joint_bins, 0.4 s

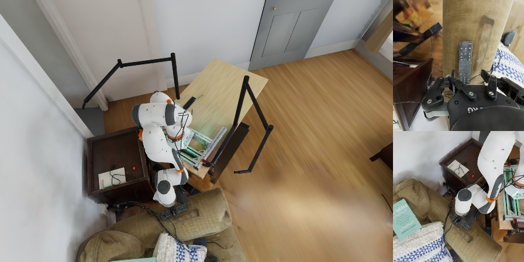R joints 17 23 14 -142 -14 170 75, 406 284 258, 7 10 -99, 52 84 12, 77. Camera 583 586 1640, -46 -31 -83, -57 83 0

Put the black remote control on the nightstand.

139 143 117 133 124 137 131 223
